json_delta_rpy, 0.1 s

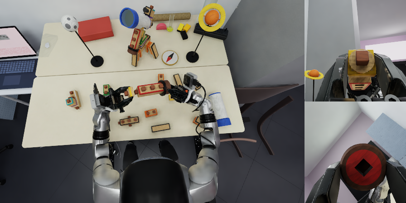R 313 -59 249, 14 78 61, 68 37 -63, 51. L 282 69 296, 13 -74 66, -97 -22 -6, 31. Camera 138 0 703, 27 -1 -96, -5 -100 0

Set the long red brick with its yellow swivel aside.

{"right": {"grip": 0.49}, "left": {"grip": 0.24}}
